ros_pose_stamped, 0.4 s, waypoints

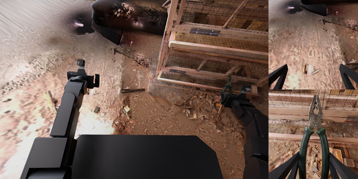R 543 -523 153, 84 -12 -52, -15 -99 0, 54. L 601 274 250, 83 8 -56, -1 -99 -15, 99. Base. Camera 219 24 769, 50 0 -87, 1 -100 1
right_pose: {position: {x: 0.5435, y: -0.5228, z: 0.1535}, orientation: {x: 0.871, y: -0.066, z: 0.486, w: 0.035}}
right_gripper: {position: 0.0544}
left_pose: {position: {x: 0.6006, y: 0.2735, z: 0.2500}, orientation: {x: -0.882, y: 0.038, z: -0.466, w: 0.063}}
left_gripper: {position: 0.0993}
base: {forward: 0.0000, left: 0.0000, turn_left: 0.000}

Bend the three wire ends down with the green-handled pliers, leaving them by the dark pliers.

right_pose: {position: {x: 0.5434, y: -0.5227, z: 0.1532}, orientation: {x: 0.871, y: -0.065, z: 0.486, w: 0.035}}
right_gripper: {position: 0.0130}
base: {forward: -0.0001, left: 0.0089, turn_left: 0.002}
